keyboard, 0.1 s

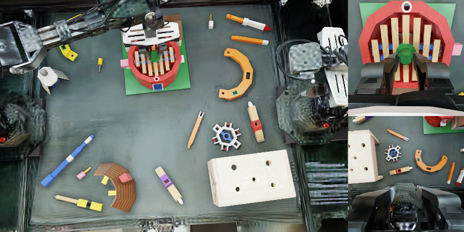R 288 583 210, -24 97 1, -5 -3 100, 38. L -57 783 376, 2 100 1, -99 2 -12, 22. Camera 901, 0 97 23, 100 0 0

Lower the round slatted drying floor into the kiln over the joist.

L> x22
